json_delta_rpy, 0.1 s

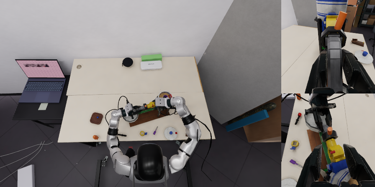R 347 -42 274, 16 77 -62, 97 0 24, 38. L 351 42 197, 28 -95 -13, -96 -29 3, 22. Camera 20 39 1116, 44 0 -90, -2 -100 -1

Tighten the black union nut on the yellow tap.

{"right": {"grip": 0.49}, "left": {"position": {"x": 0.2, "y": -0.8, "z": 0.1}, "grip": 0.12}}
